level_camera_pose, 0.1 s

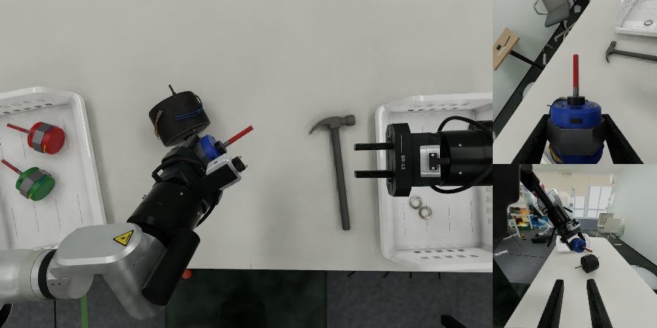R 183 578 12, -99 14 -2, -3 -5 100, 31. L -80 636 14, 30 74 60, 55 38 -74, 70. Camera 896, -1 100 1, 100 1 0
R546645253401514498497495600031 L480659253530574560555538426070

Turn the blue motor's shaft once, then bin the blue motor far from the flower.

R546644254401515499498494600032 L466665251515580558578527444055
